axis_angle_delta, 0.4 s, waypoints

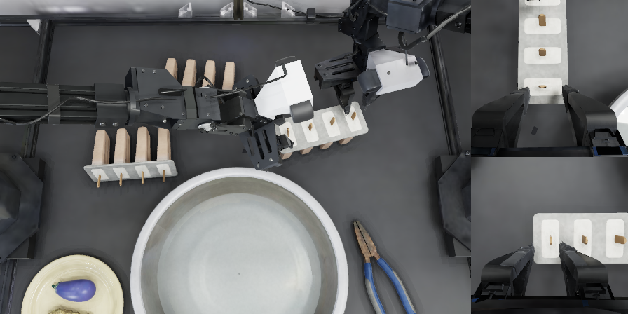R 157 -202 120, -42 -9 -90, -24 97 1, 28. L 111 -76 122, 15 -59 -79, -97 -25 0, 36. Camera -149 3 795, 30 1 -95, 0 -100 -1

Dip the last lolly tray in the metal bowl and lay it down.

right position: -0.8 0.0 -1.1; rotation: -0.24 -0.08 0.97 0.5; gripper: 2.7
left position: 0.5 -0.8 -1.1; rotation: 0.71 -0.16 0.68 0.3; gripper: 3.6
